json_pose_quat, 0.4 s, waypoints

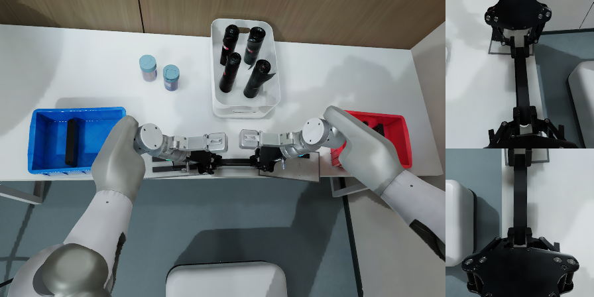R 517 -14 61, -1 40 -92, 100 2 0, 15. L 516 99 58, 1 -76 -65, -100 -2 1, 15. Camera 298 210 875, 29 -15 -94, -2 -99 15
{"right": {"position": [0.517, -0.014, 0.061], "rotation": [0.145, -0.686, -0.699, -0.141], "gripper": 0.015}, "left": {"position": [0.516, 0.099, 0.058], "rotation": [0.295, 0.648, -0.637, 0.296], "gripper": 0.015}}

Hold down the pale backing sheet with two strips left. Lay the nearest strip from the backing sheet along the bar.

{"right": {"position": [0.517, -0.016, 0.053], "rotation": [0.144, -0.687, -0.699, -0.140], "gripper": 0.012}, "left": {"position": [0.518, 0.097, 0.052], "rotation": [0.294, 0.649, -0.637, 0.295], "gripper": 0.014}}
